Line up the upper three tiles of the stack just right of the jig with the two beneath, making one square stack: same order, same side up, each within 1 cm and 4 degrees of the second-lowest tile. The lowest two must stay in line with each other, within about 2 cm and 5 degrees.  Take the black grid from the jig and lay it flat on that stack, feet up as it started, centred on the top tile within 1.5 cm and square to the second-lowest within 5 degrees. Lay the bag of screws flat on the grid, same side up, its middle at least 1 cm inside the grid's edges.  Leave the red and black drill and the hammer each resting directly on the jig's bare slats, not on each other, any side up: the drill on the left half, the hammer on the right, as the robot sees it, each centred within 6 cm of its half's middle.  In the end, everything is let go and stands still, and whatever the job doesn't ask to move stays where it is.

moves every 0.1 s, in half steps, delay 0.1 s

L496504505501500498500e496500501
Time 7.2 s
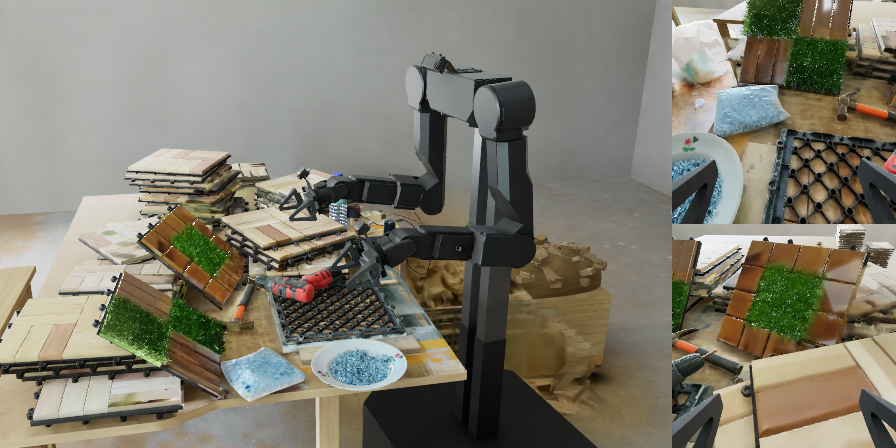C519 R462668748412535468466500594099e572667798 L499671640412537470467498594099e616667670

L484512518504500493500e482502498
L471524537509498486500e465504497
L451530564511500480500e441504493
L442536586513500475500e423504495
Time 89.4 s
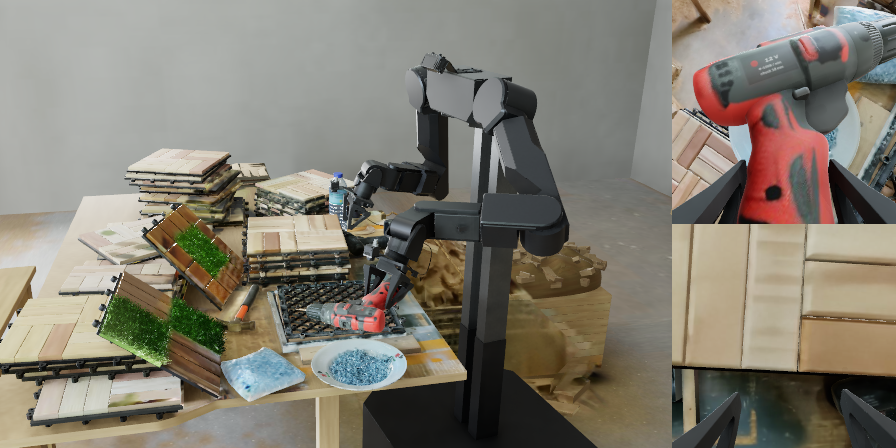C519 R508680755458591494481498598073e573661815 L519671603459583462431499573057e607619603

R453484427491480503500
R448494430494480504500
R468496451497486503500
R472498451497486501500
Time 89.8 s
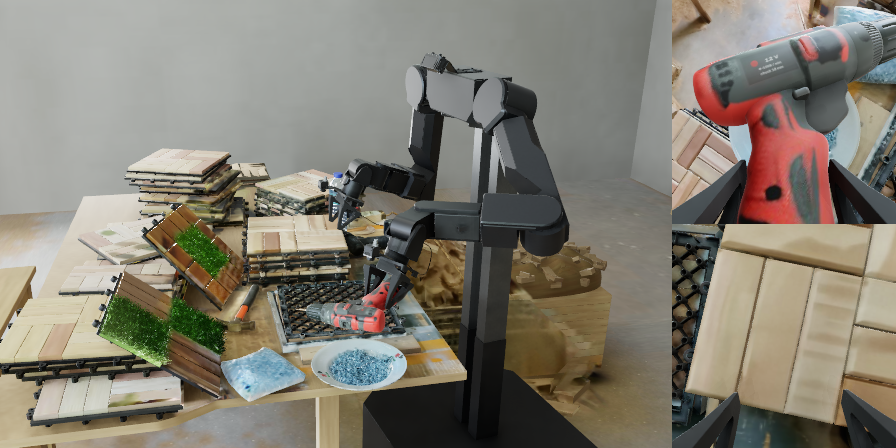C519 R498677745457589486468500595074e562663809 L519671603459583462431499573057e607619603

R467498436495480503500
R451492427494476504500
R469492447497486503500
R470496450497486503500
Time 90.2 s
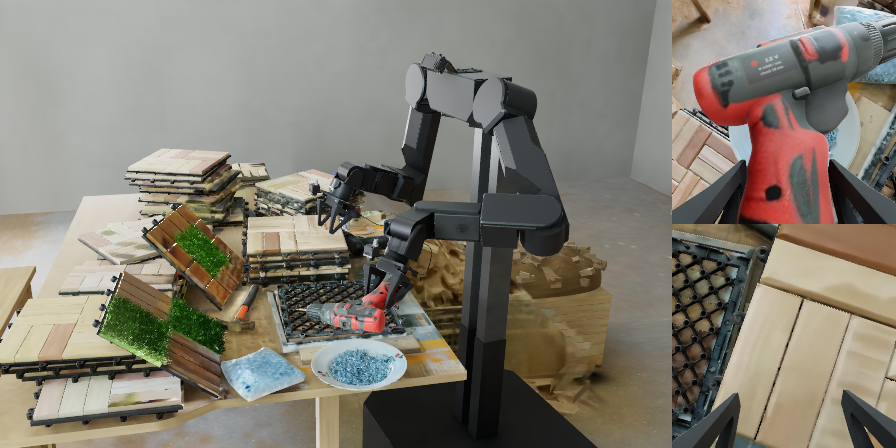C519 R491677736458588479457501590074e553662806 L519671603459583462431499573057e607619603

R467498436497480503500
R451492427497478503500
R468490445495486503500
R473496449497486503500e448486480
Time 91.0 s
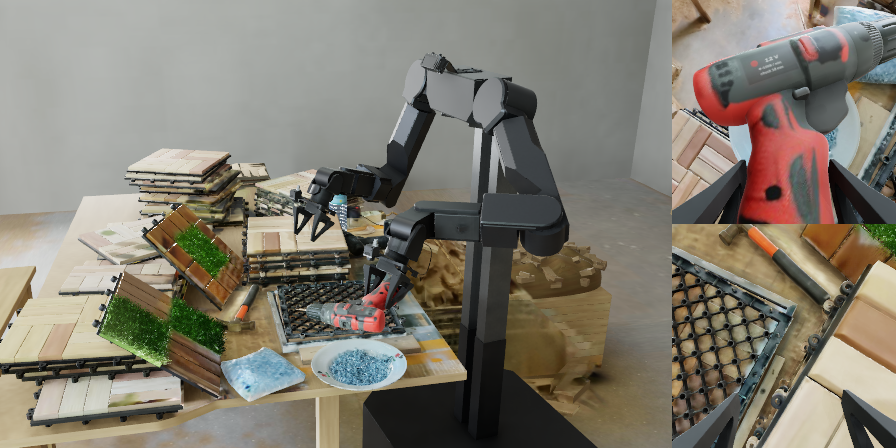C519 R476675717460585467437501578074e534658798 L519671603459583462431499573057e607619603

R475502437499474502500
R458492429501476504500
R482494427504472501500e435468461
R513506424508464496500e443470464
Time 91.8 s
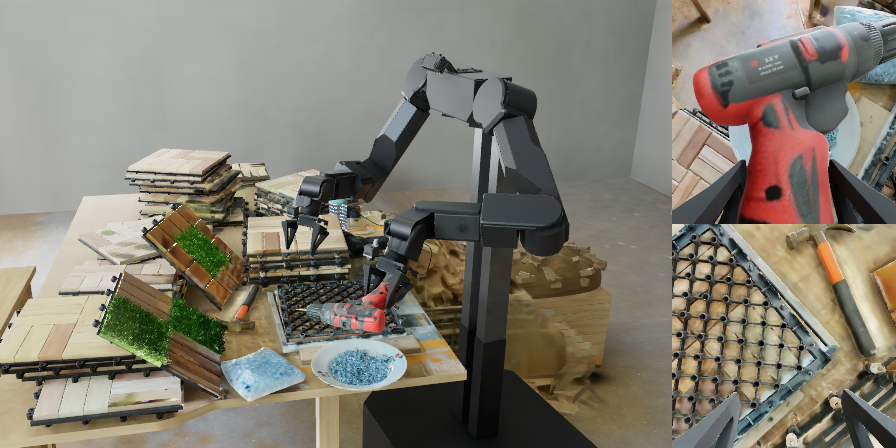C519 R475679698477590462411497546074e517649788 L519671603459583462431499573057e607619603

R549506436514462496500
R546506437514462496500e456466449
R548506438512462496500e455460447
R539508446515462501500
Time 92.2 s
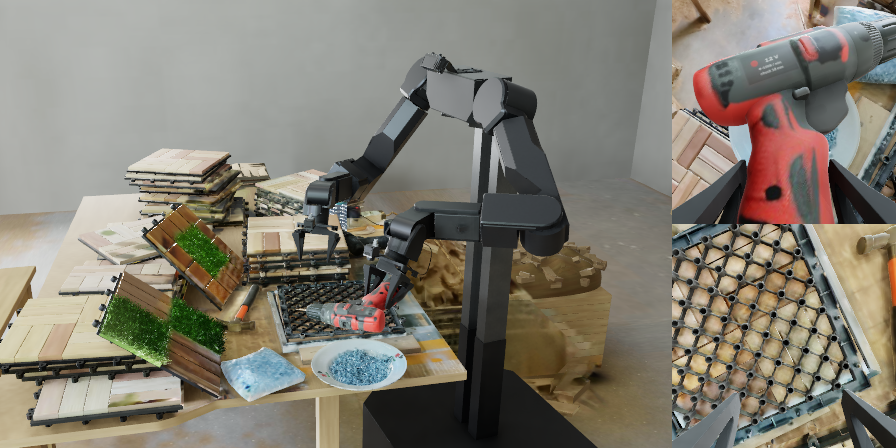C519 R486682687492594467402498518074e511645780 L519671603459583462431499573057e607619603

R530504460509476499500
R530502461507480498500
R530502466509478499500e473470461
R528500461509478499500e470462456
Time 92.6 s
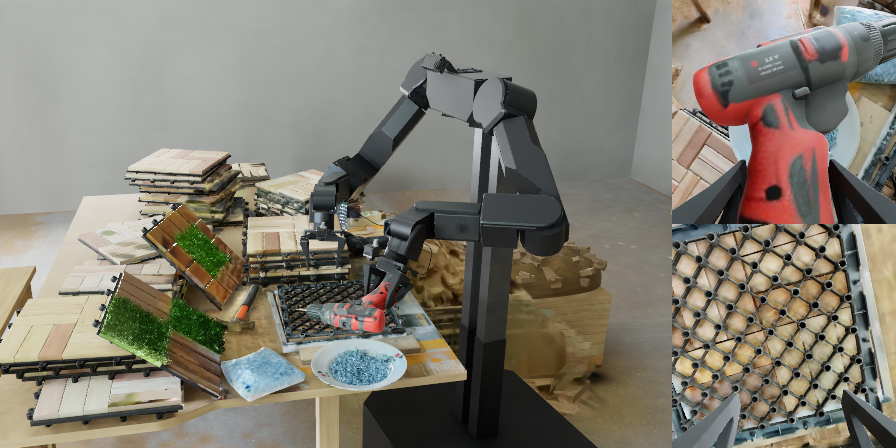C519 R491684683498596472400499504074e507641774 L519671603459583462431499573057e607619603

R520496467506482502500
R520498473504486501500
R520502477504486499500
R519496475503486499500e479470470
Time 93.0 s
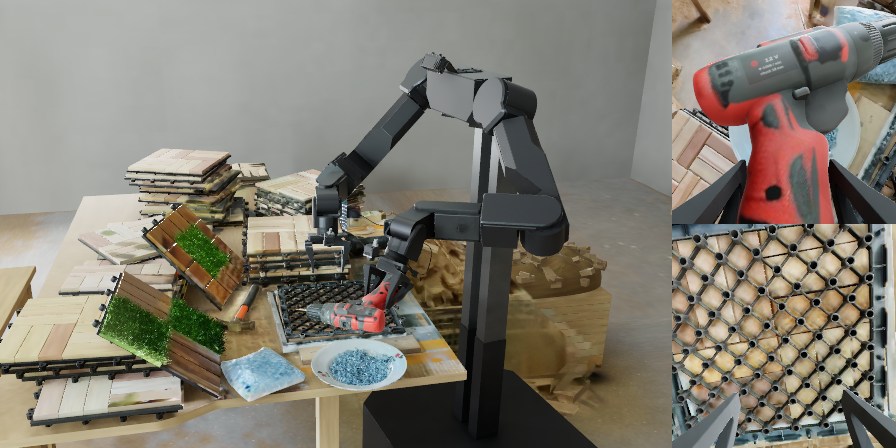C519 R494686679501597476400500494074e503637769 L519671603459583462431499573057e607619603

R515492473502488501500e476464471
R509494480504488506500
R515498480504490501500
R520498477503490499500
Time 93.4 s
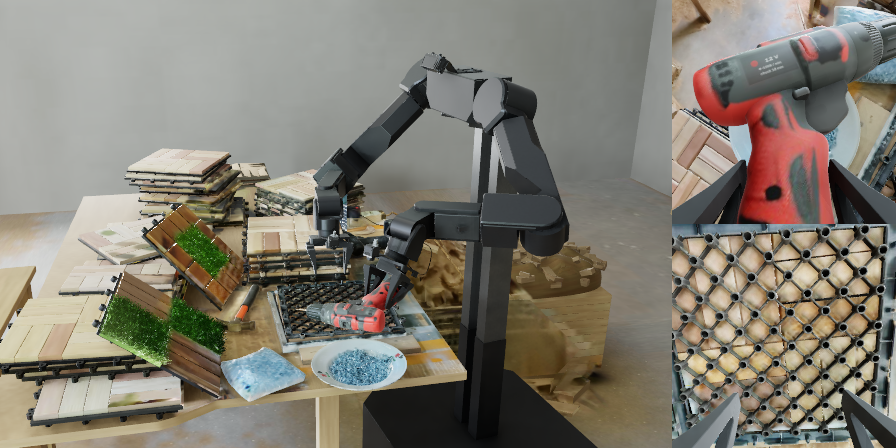C519 R495686677503598479401500488074e500633766 L519671603459583462431499573057e607619603

R513492481500492500500e488478479
R505492485e488478485
R501492492503496505500
R503496492
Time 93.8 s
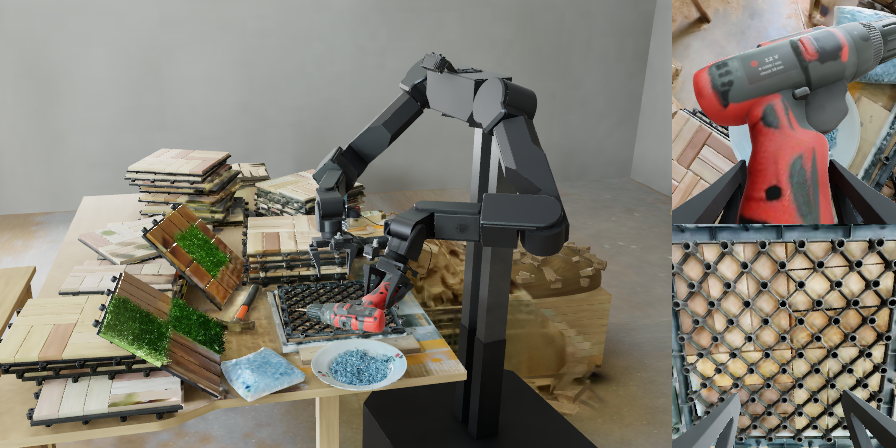C519 R497686675505598479401502485074e499631763 L519671603459583462431499573057e607619603

R504496493
R504496493
R503494492
R503494492
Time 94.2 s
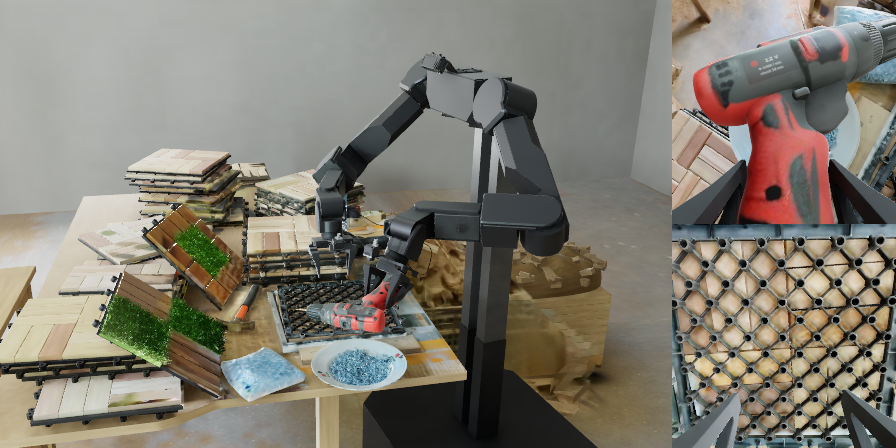C519 R497686675504598480401501485074e499630763 L519671603459583462431499573057e607619603

R504496495
hold
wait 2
R504522499498502499500
R509546499
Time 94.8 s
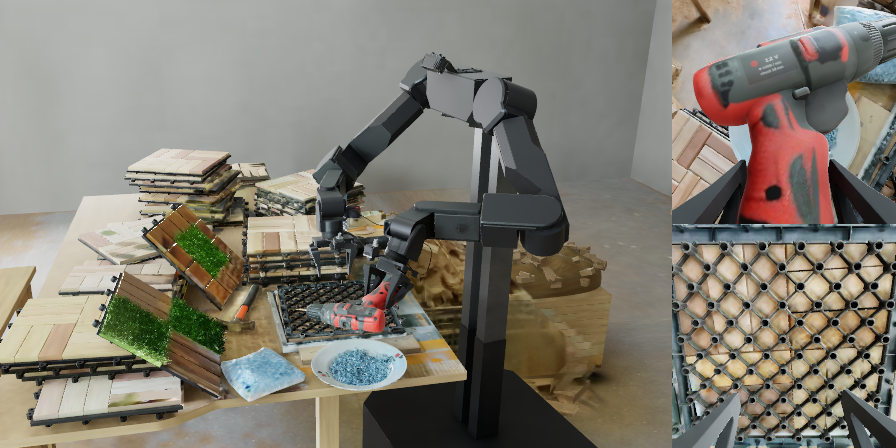C519 R497686674504598479401500484074e499630762 L519671603459583462431499573057e607619603

R511570506503506499500
R517580512505506497500
R523576514506504496500
R515562511504504495500
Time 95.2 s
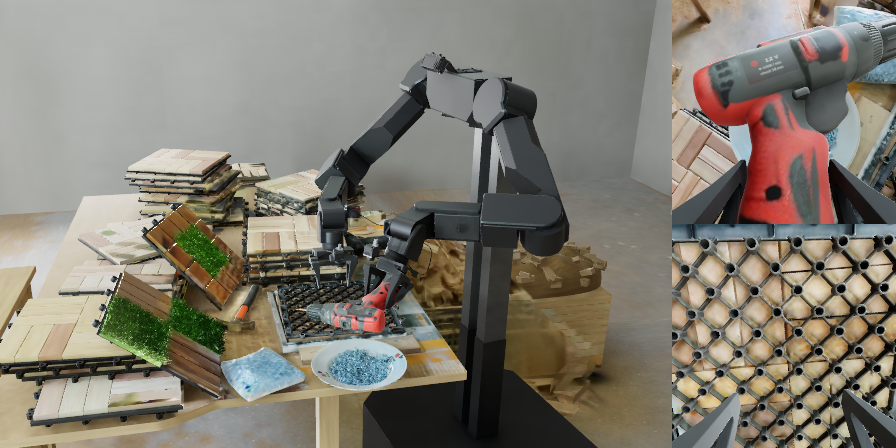C519 R497694673502598478401499487074e501632761 L519671603459583462431499573057e607619603

R510550508
R511546510
R515540511
R515536511
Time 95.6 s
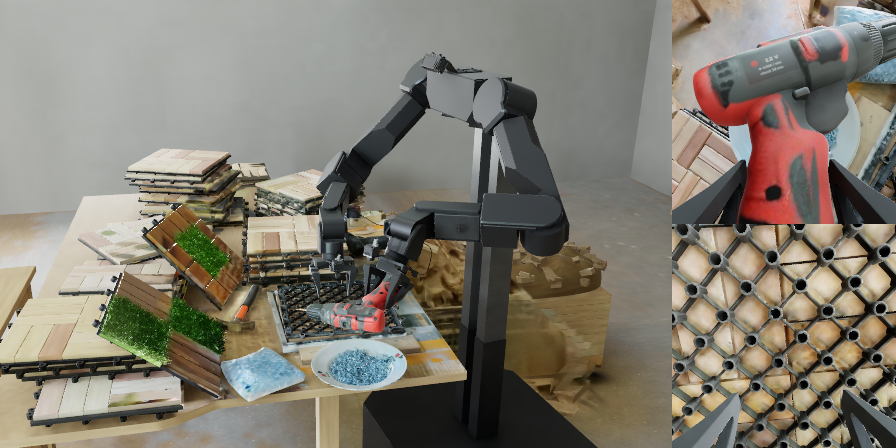C519 R497701673502598478401499489074e503634759 L519671603459583462431499573057e607619603

R512534508
R514534509
R516534510
R516534510
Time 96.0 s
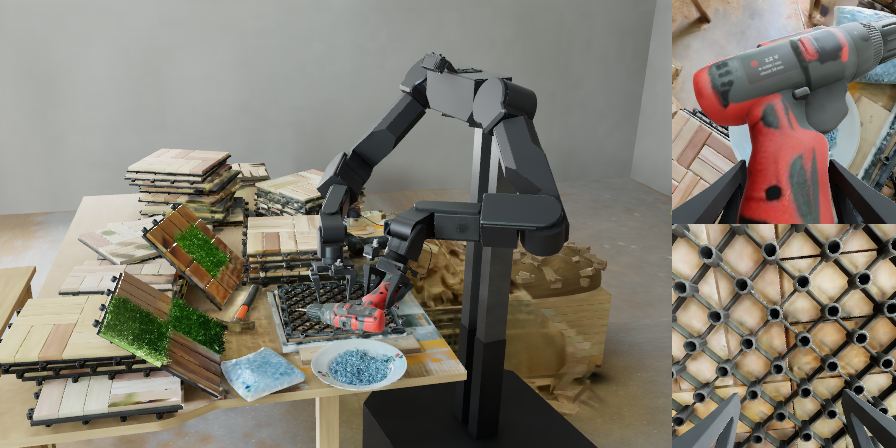C519 R497704673502598478401499489074e503634759 L519671603459583462431499573057e607619603

R513530511
R514524509
R514520509
R514520509
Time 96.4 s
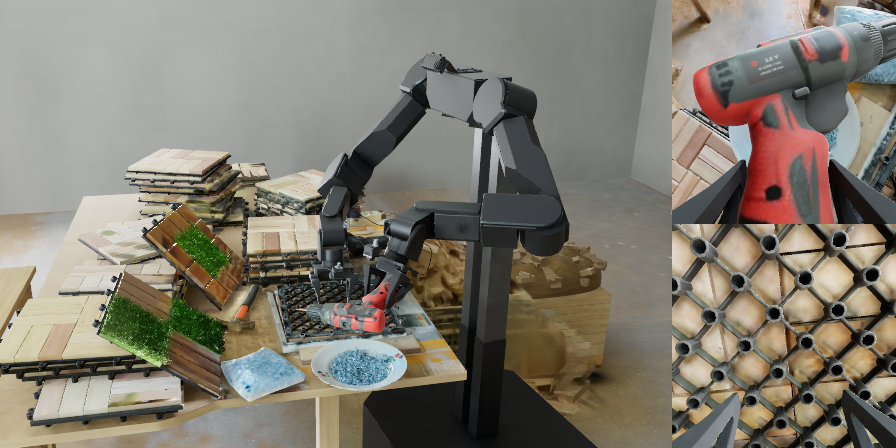C519 R497705673502598478401499489074e504635758 L519671603459583462431499573057e607619603

R514518509
R514518509
R513514506
R505508504
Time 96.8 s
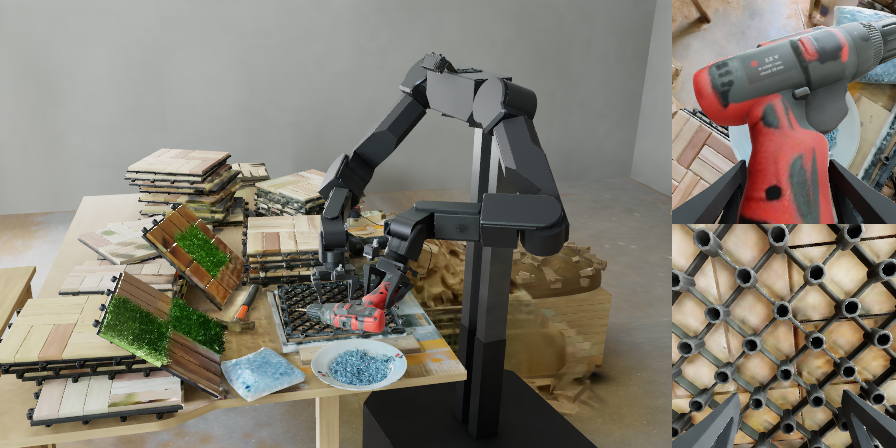C519 R499707674503598479401500489074e504635758 L519671603459583462431499573057e607619603

hold
hold
hold
R502502501500500500460
R502502501500500500460
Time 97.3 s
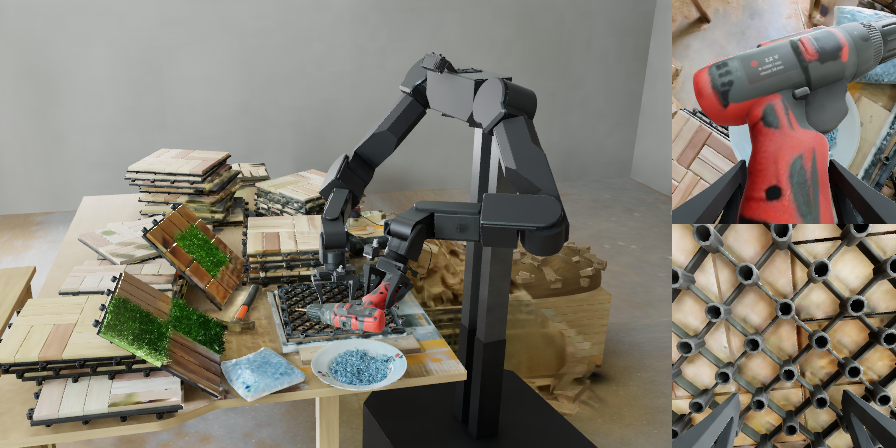C519 R499708674503598479401500488067e505636758 L519671603459583462431499573057e607619603

R501502503502500501460
R498502506502502501460
R498502506502500501460
R498502506500500500460
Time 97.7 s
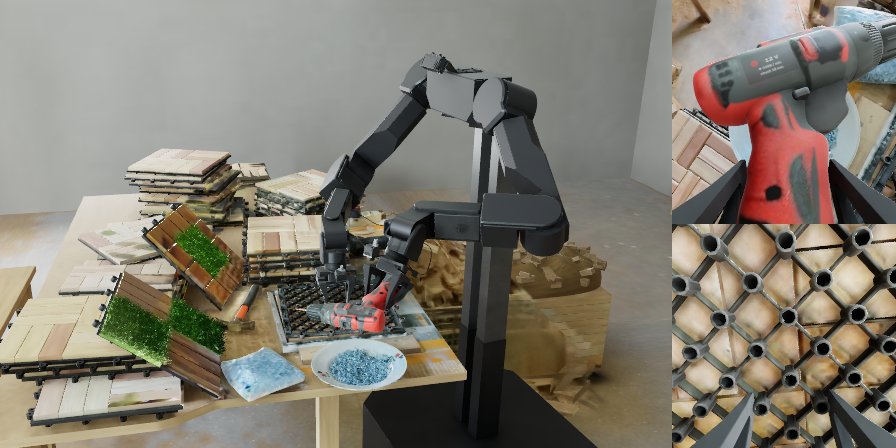C519 R499707673503598478401500488053e505636758 L519671603459583462431499573057e607619603

R498502506
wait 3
R501482503
R499462504
R498436499
R497414489
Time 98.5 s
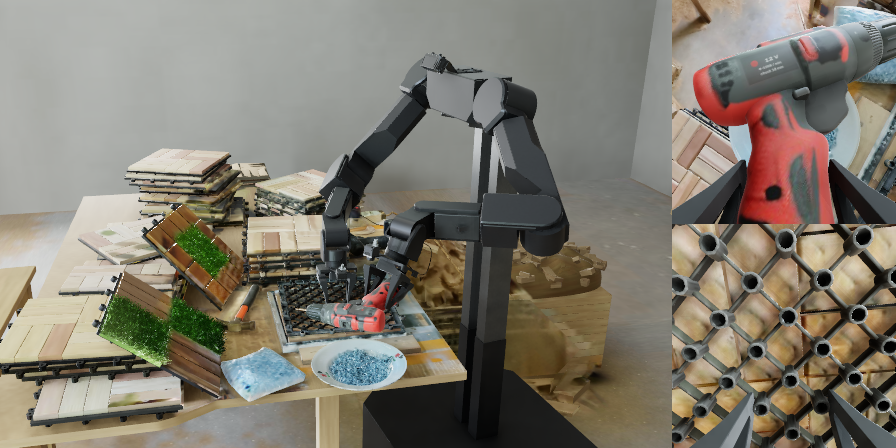C519 R499705676503598482401501488052e504636760 L519671603459583462431499573057e607619603

R498424476492498499490
R492418474491498501490
R484404480492500504490
R480386477488500504490
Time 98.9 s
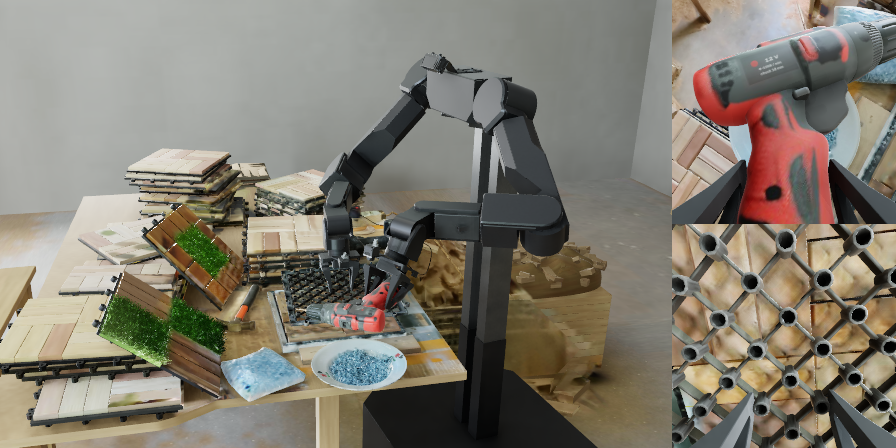C519 R502697677505599484401503489052e503635762 L519671603459583462431499573057e607619603

R480412478490498505490
R481416487491498503490e462450506
R481408500495500503490e456440513
R470394507494496511490
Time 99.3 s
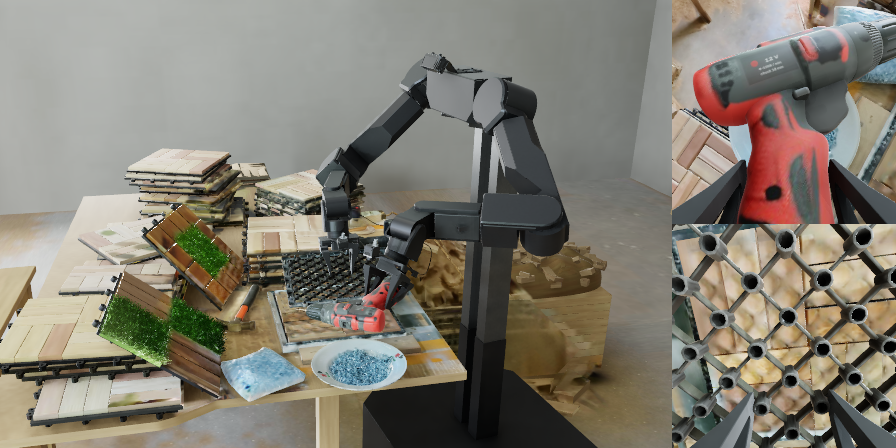C519 R501684676506598482401504490052e499631764 L519671603459583462431499573057e607619603

R483422494492496506490
R482448515493498502490e468454525
R473460542e464446549
R450458568497498509490
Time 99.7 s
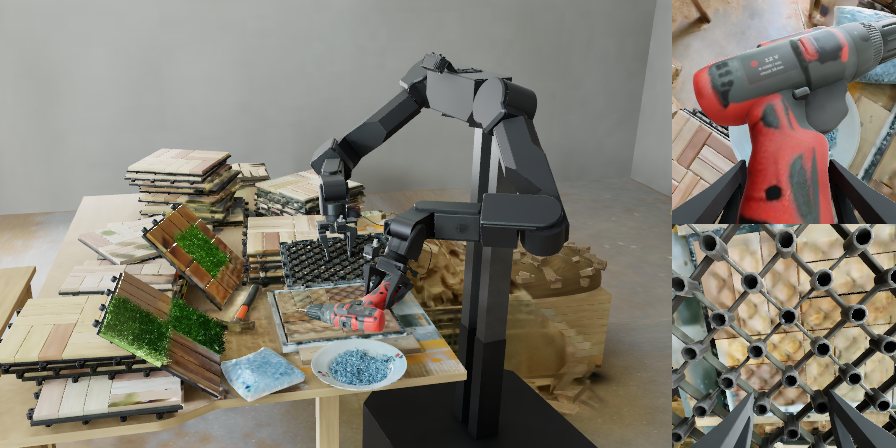C519 R499675681506598481401504489052e494625769 L519671603459583462431499573057e607619603

R468464538496500505490
R482470530495498503490 L489498509494504498490
R482470534491496501490e477450543 L475496517489510496490
R468472559493500502490e475440563 L462494525488514498490
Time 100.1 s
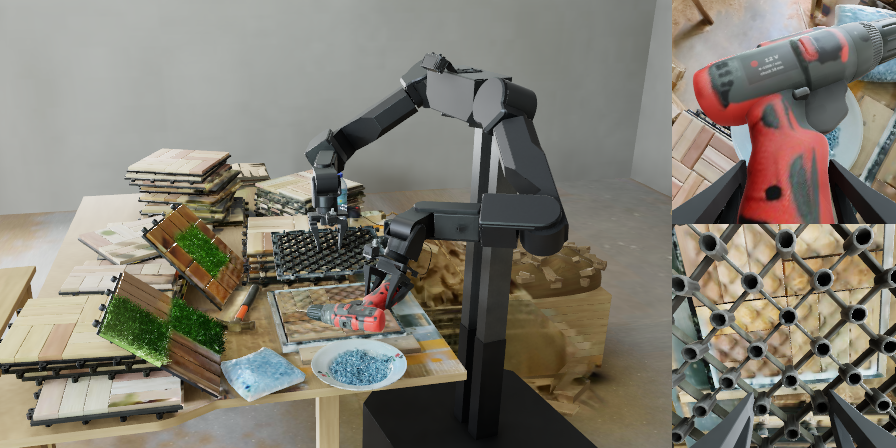C519 R495674692507597479401504489052e491619781 L519671603460582460433504574057e605619602

R458474551501500509490 L469494517491510501490
R471472535 L467498523491510497490
R482472534493494502490 L463500530485514493490
R468474559 L447494537484518497490
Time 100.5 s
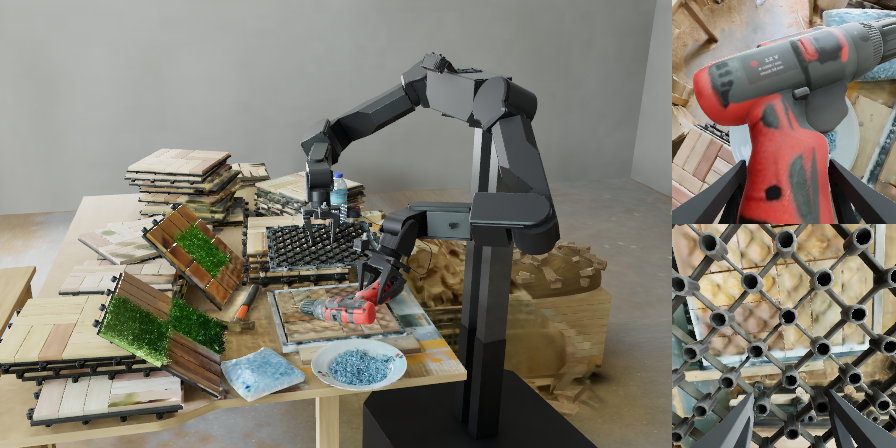C519 R490674703504598481401502489052e489614790 L515670606459580456439512578057e600618602

R466478545e491456546 L459494526490512499490
R473476535e492456537 L465498524491510497490
R475470538496496505490 L461498523485514495490
R468474559 L447494531482516496490
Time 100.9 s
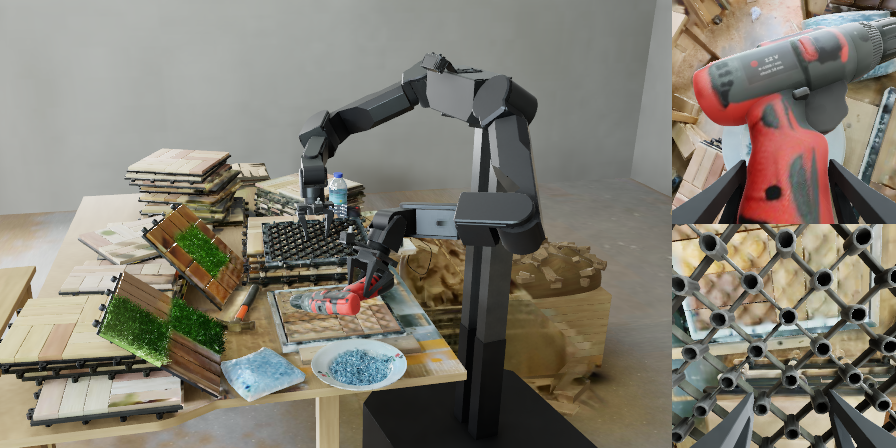C519 R486675714504598481401502489052e489609799 L508669611457577453447521582057e592618603

R466476544 L459494526488512498490
R471476535495500503490 L461496527491512497490
R473478535493498502490 L460496525485514495490
R459482558497502503490 L449490527482514498490
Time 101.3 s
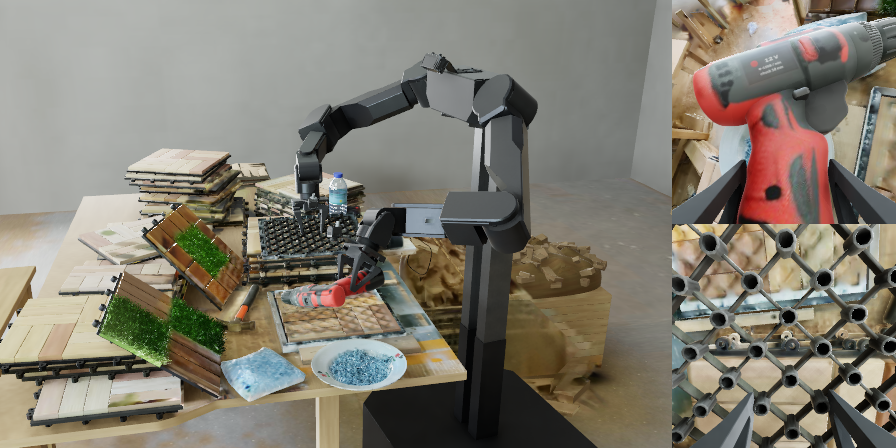C519 R482675725505598481401502489052e491606808 L502668616455575451457530585057e584617604

R462482544496504505490 L458490526489510501490
R462486538496504505490 L458494530488512498490
R462490544 L458496526483514494490
R452494566498504506490 L446490530482516496490
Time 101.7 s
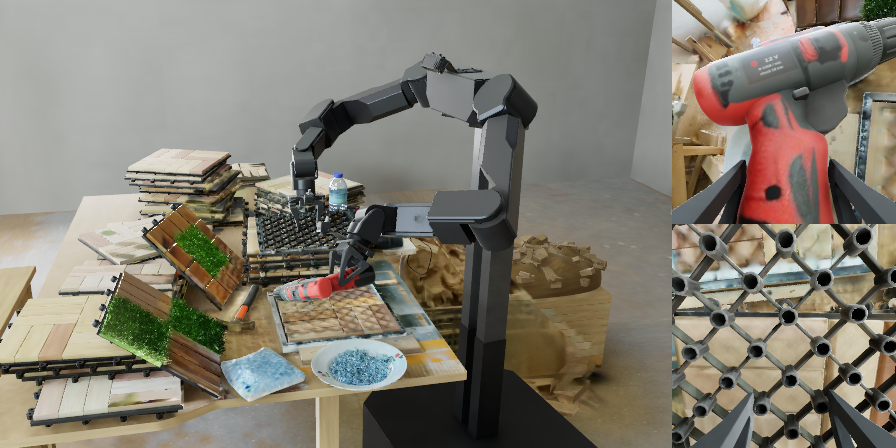C519 R479676735505598479401503488052e493603816 L496667620453571448466540585057e577616606

R456494550501506504490 L458488526489512501490
R461494546501504504490 L455488527486512497490
R464496543 L449490532479516495490
R462496551 L444488536482516498490
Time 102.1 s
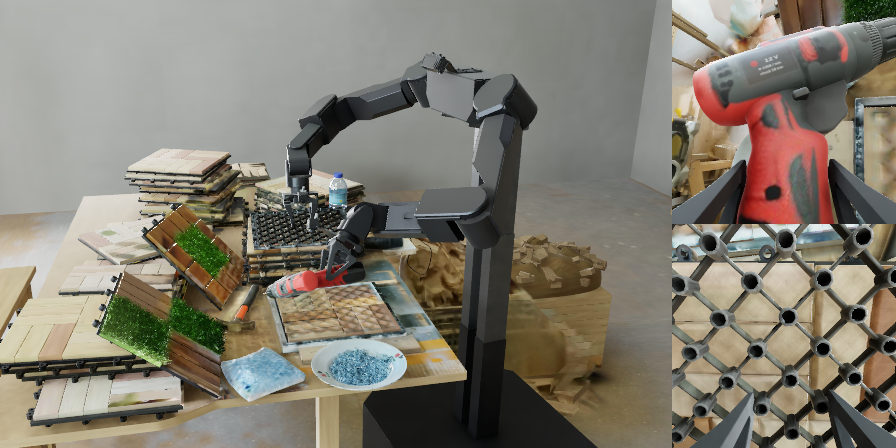C519 R475677745505598479401502488052e496601823 L490666625450567445477550583057e569615608

R456496555501508504490e516492528 L437482542482520498490
R464496543e514496522 L433484541477522494490
R473494525497506503490 L448486529482514498490
R479492512 L445482532482514498490
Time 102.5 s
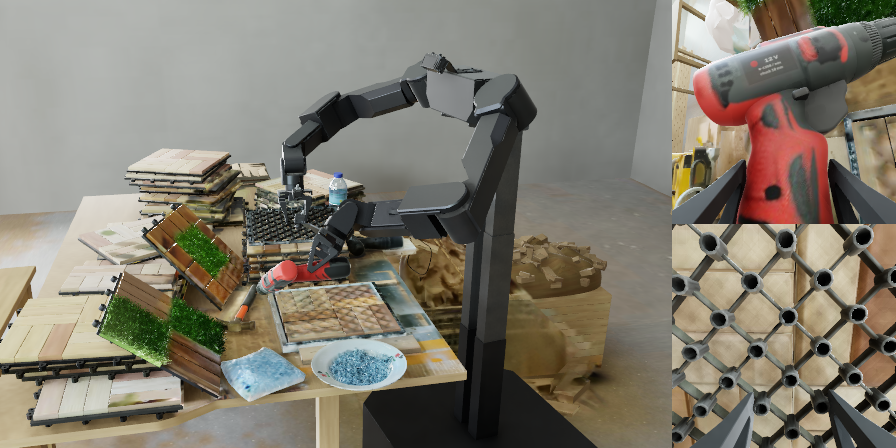C519 R470679755503598480401501489052e498599827 L480665633445562445491562578057e560614612

R484488497 L439484537477520494490
R488488492 L445484532484514499490
R487488494 L441478537483516501490
R488488492 L435478537473522497490
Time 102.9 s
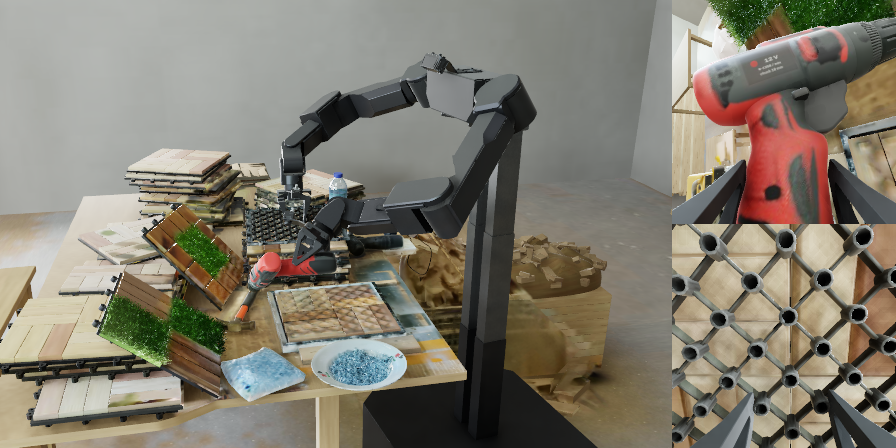C519 R470679756503598480400501490052e499599828 L472664639441559445504571571057e552612617

R489490494 L446482530481514500490
R491492495 L443488531487512502490
R494494498 L440500526484512499490
R496496499 L446502522485508499490
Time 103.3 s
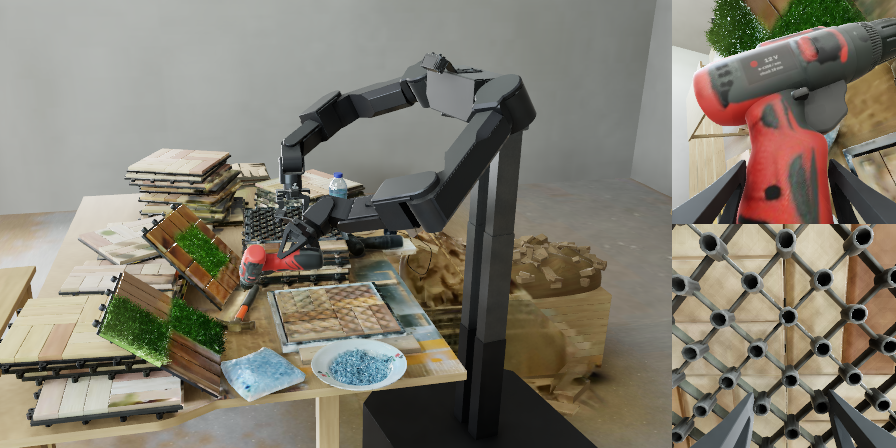C519 R469678756502598480400500491052e499599828 L464664645436554446515578561057e546610621

R497496497 L455504514491504503490
R497496497 L461506504494500504490
R496496499 L466510499495498503490
R496496499 L476510502
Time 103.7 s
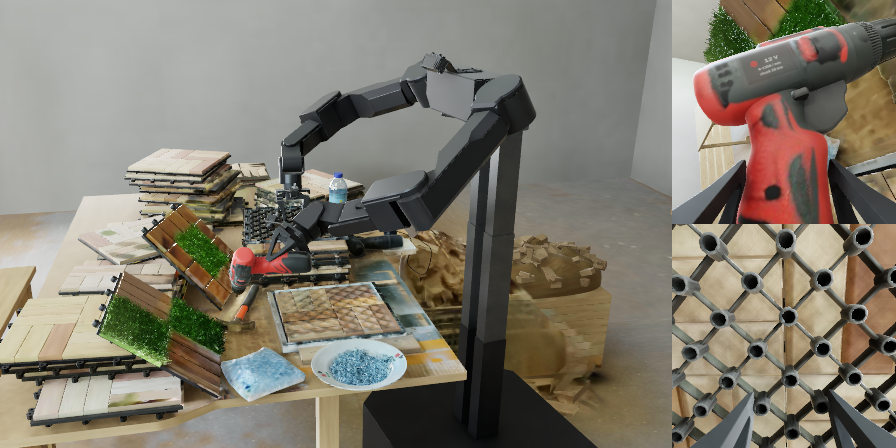C519 R469678756502598480400500491052e499599828 L457667647434552446517581556057e541611626

R496496499 L483514507
R499496497 L484516509
R498496499 L488520511
L488518511
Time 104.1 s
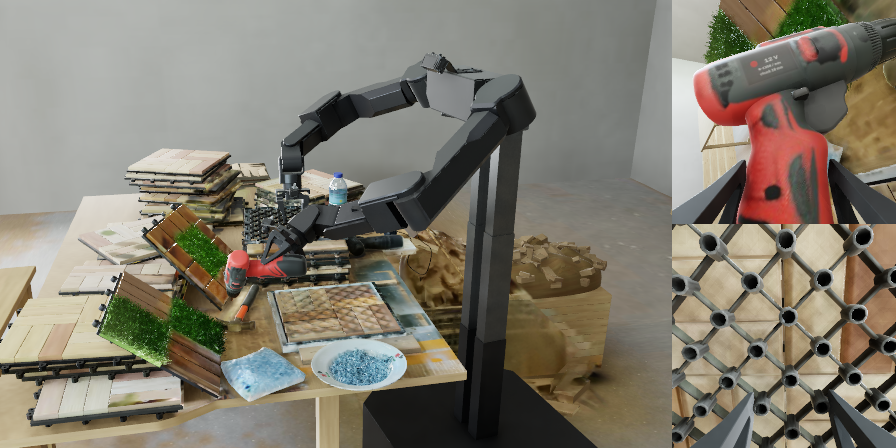C519 R468678756502598480400500491052e499599828 L455669646434551445517581555057e540612628

L486516510
L484514509
L489508509
L492504510
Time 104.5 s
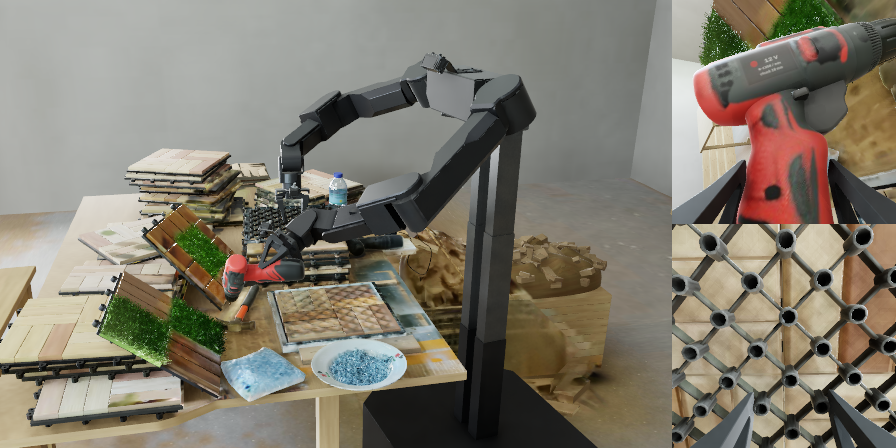C519 R468678756502598480400500491052e499599828 L453672647434551445517582555057e539613630

L493500508
L493500508
L493500508
L493500508
L495500509
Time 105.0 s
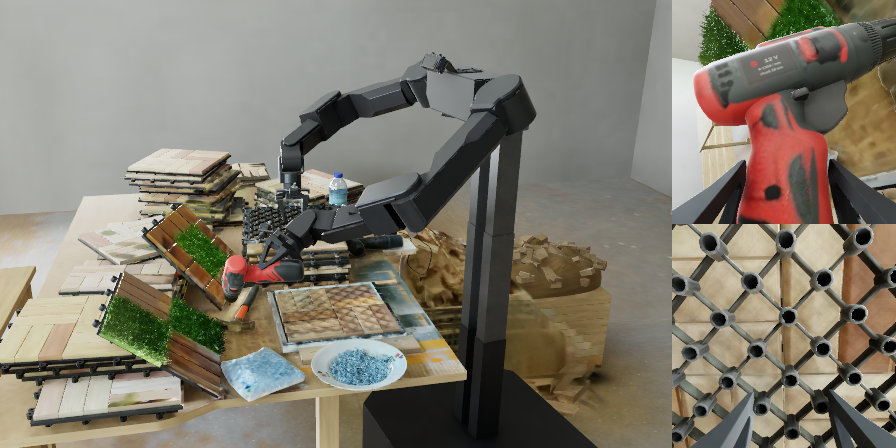C519 R468678756502598480400500491052e499599828 L453672647434551445517581555057e538613631

L496500505
hold
hold
hold
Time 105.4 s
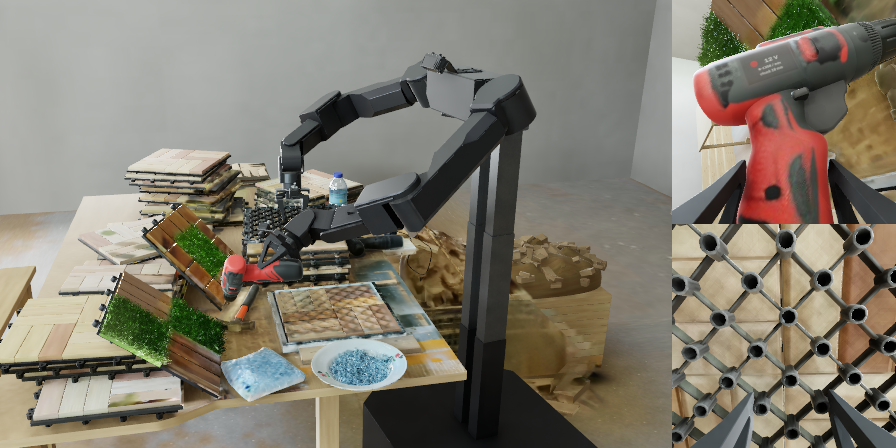C519 R468678756502598480400500491052e499599828 L452672648434551445517581556057e538614632

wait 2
R501510496 L500508500
R502520494 L499518497
R504530495501498498490 L501528496
R506540496 L503532497
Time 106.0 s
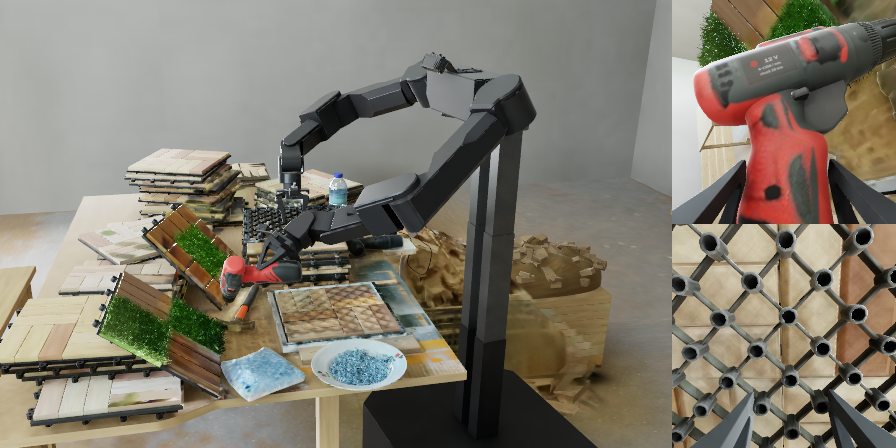C519 R468678755501598478400499491052e498599828 L452674647434551445516581556057e538614633

R508534503 L503530497500500500490
R513528506 L499526496
R514524509 L499524496
R514522509 L501522496500502500490
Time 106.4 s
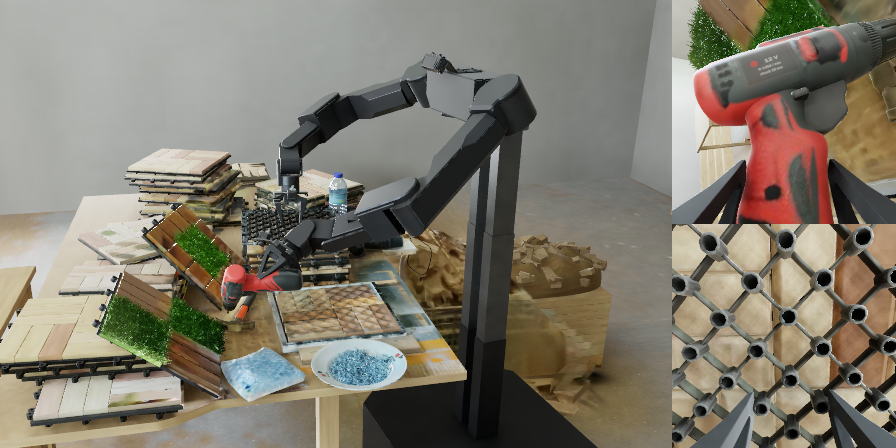C519 R466679754501597477400499491052e498600826 L452679647433551445516581556057e538617634

R514524509 L501518498
R510518508 L501516498
R506510502 L501516498
L501518498
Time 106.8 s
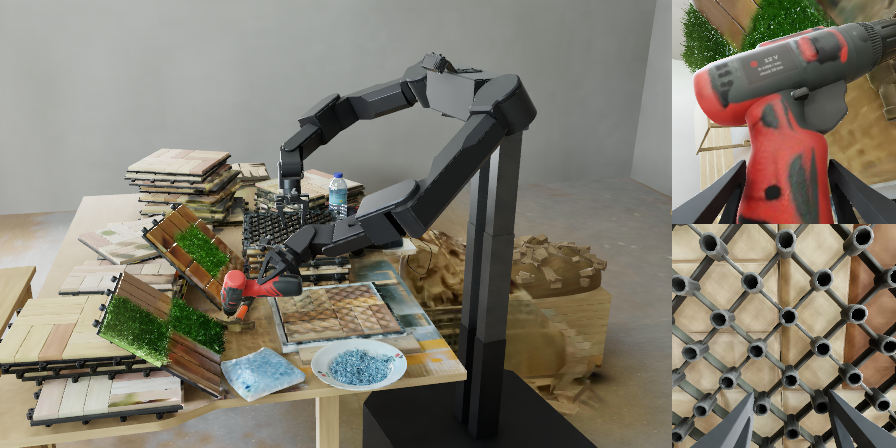C519 R468682755502598479400500491052e498601826 L452682646433551446517582555057e538619635

L502514501
L502508501
hold
hold
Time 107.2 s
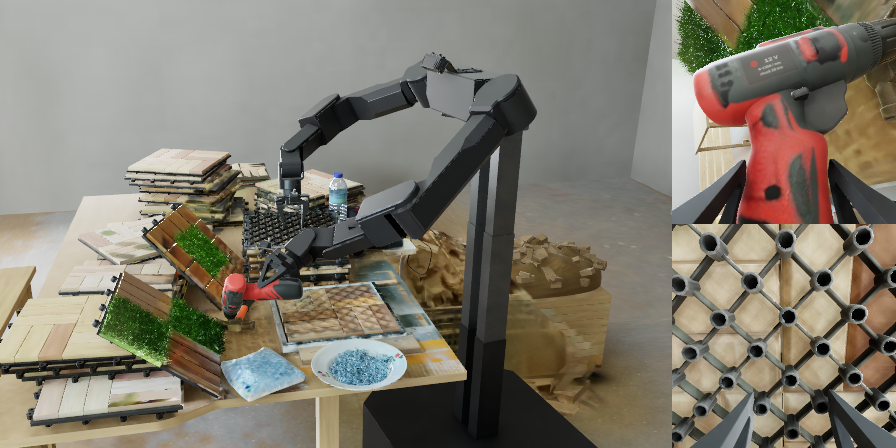C519 R468682755502598479400500490052e498601826 L452684646433551446517581556057e538620636

hold
R500500500500500500521 L504502499
R500500500500500500521 L508502501
R500500500500500500519 L513502500
L518502498
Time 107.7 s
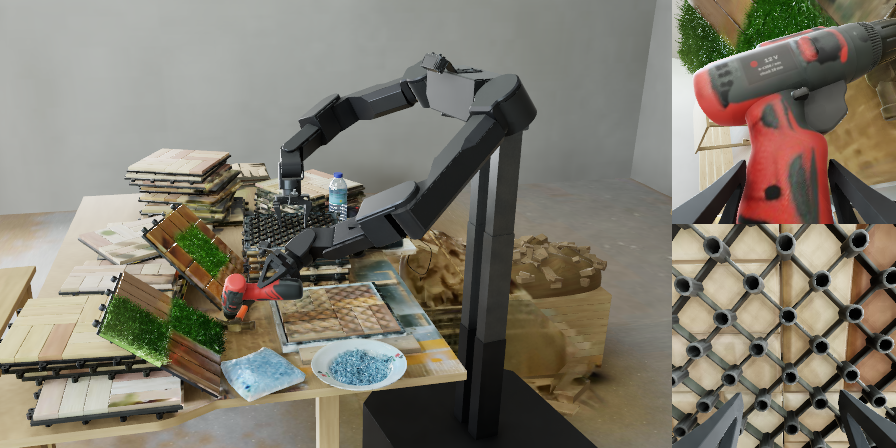C519 R468682755502598479400500490070e498601826 L452684646433551445516581556057e538620636

R500478500 L518502502
R500456500 L518500502
R504434514494504500500 L520500492
R499420534490506505500 L519500487
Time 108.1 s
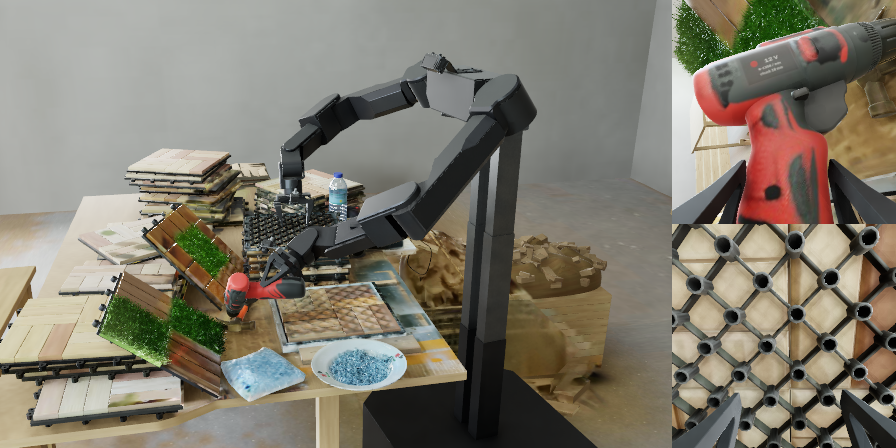C519 R470680755505598480400503491072e499600827 L454684648433551446516580557057e539621636

R495430540492506506500 L518500491
R501442542490508505500 L516502495
R509448543486510504500 L518502498
R516448560486512504500 L518502496
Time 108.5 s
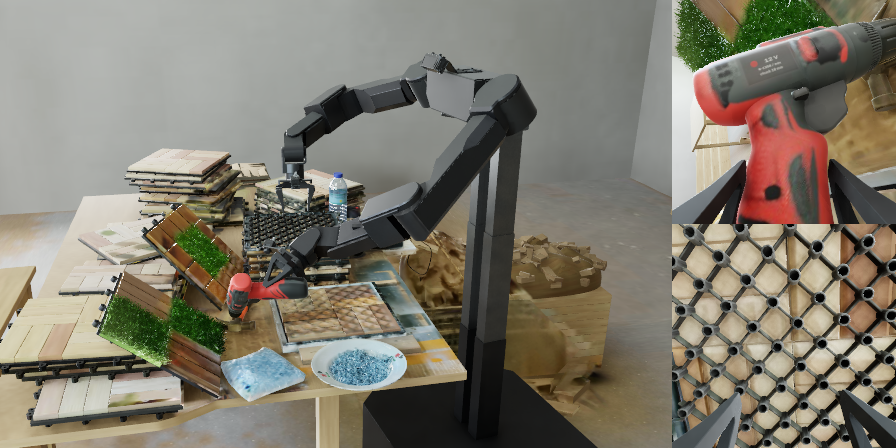C519 R470671764502597475400501496072e504594837 L455684647433551446516581557057e540621634

R516456571489514503500 L519502494
R525462565487514500500 L519504494
R524464561488512498500 L519504494
R521466556490510499500 L522504492
